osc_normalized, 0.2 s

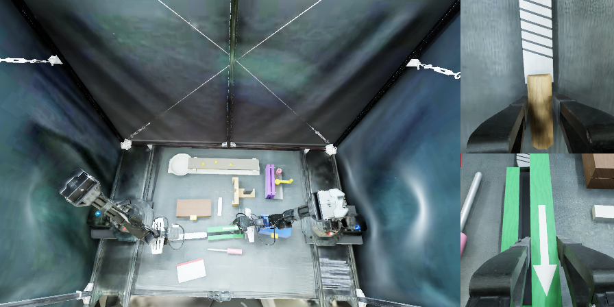R -31 -23 43, -8 84 -53, 100 10 0, 23. L -81 290 25, 2 -25 -97, -100 -10 0, 22. Camera -218 -1 1239, 44 -1 -90, 2 -100 2

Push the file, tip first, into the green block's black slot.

[0.000, 0.037, -0.004, 0.000, 0.000, 0.000, 0.34, 0.003, 0.004, -0.003, 0.000, 0.000, 0.000, 1.00]
